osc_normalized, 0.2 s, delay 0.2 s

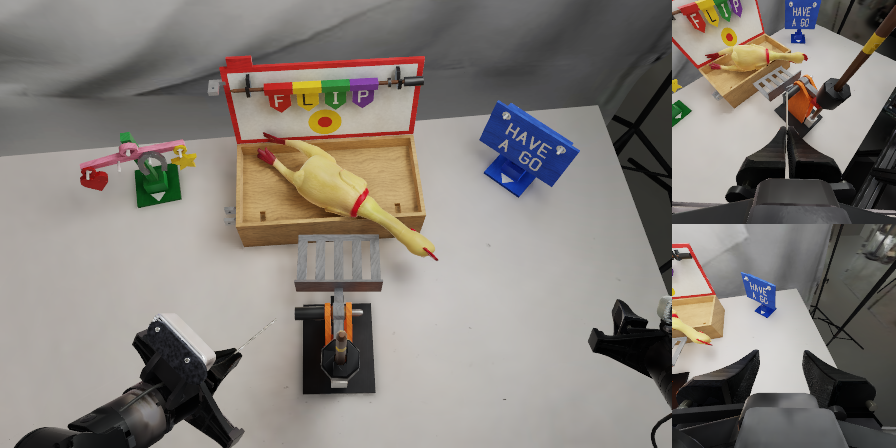R 232 -359 282, 76 -20 -62, -26 -97 0, 52. L 226 150 254, 48 -54 -69, -74 -67 1, 2. Camera 94 30 899, 43 -4 -90, -9 -100 0

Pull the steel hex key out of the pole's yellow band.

[0.000, 0.000, 0.000, 0.000, 0.000, 0.000, -0.07, 0.119, 0.066, -0.128, 0.029, 0.012, 0.136, 1.00]
